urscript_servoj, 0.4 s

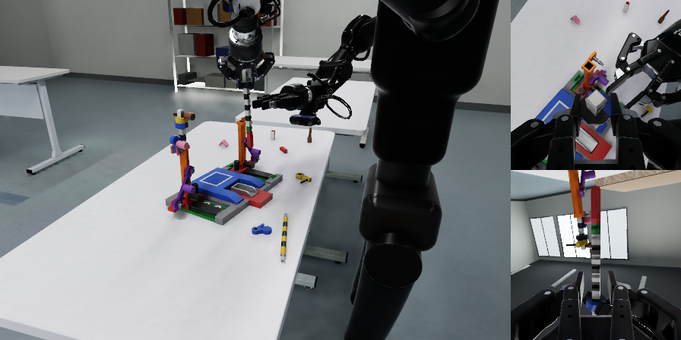R joints 56 -32 -13 87 81 40 -14, 376 1 236, 39 92 0, -92 39 11, 31. L joints -118 33 34 -94 67 -18 -19, 400 42 299, 26 -60 -76, -89 -46 7, 30. Camera 28 912 470, 34 -85 -40, -93 -37 0
servoj([0.9834, -0.5642, -0.2190, 1.5104, 1.4109, 0.6915, -0.2452]) # right
rq_move(164) # right
servoj([-2.0666, 0.5754, 0.6000, -1.6351, 1.1718, -0.3175, -0.3401]) # left
rq_move(166) # left

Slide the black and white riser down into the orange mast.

servoj([1.0211, -0.7216, -0.2563, 1.5528, 1.3344, 0.6717, -0.2281]) # right
rq_move(162) # right
servoj([-2.0982, 0.5659, 0.5796, -1.6186, 1.1399, -0.3505, -0.3367]) # left
rq_move(255) # left
